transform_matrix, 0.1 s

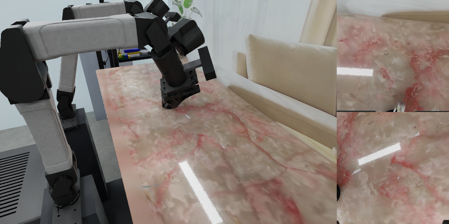R 356 -168 223, 49 20 -85, -29 -88 -37, 31. L 485 155 242, 70 -5 -71, 0 -100 8, 5. Camera 142 -631 530, 32 76 -56, 92 -39 0
right matrix: 0.826 -0.286 0.486 0.356 -0.424 -0.883 0.201 -0.168 0.372 -0.372 -0.850 0.223; gripper: 0.031
left matrix: 0.709 0.004 0.705 0.485 0.059 -0.997 -0.054 0.155 0.702 0.080 -0.707 0.242; gripper: 0.005

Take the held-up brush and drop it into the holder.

right matrix: 0.791 -0.163 0.589 0.348 -0.255 -0.964 0.077 -0.193 0.556 -0.211 -0.804 0.226
left matrix: 0.699 -0.002 0.715 0.491 0.054 -0.997 -0.056 0.154 0.713 0.077 -0.697 0.246; gripper: 0.000
